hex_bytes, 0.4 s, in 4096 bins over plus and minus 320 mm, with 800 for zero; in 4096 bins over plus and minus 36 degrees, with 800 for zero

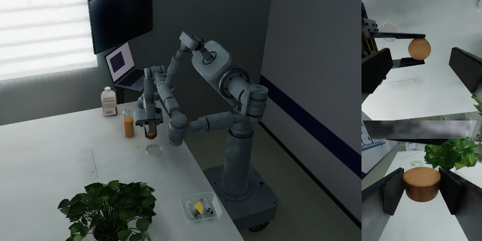R -161 1106 1490, 16 19 -97, -99 0 -16, 47. L -158 1046 1483, 0 100 0, 17 0 -98, 88. Base. Head 0 60. Camera 1373, 0 56 83, 100 0 0

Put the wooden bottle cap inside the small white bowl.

800800800800800800F7B7F97FC82A7F67F380232A800800800800800
